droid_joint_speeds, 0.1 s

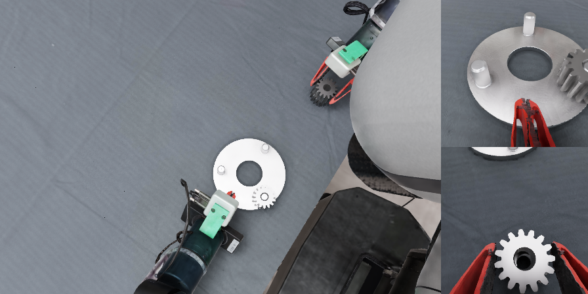R joints -14 101 -35 -60 -25 9, 188 -210 43, 21 68 -70, 96 -29 0, 42. L joints 9 129 -56 25 19 30, 234 66 17, 1 -87 -50, -100 0 -2, 0. Camera 200 150 708, 14 -22 -96, -84 -54 0

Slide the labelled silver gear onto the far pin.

[0.13, -0.07, 0.12, 0.12, -0.12, -0.03, 1.00, 0.00, 0.00, 0.00, 0.00, 0.00, 0.00, 1.00]
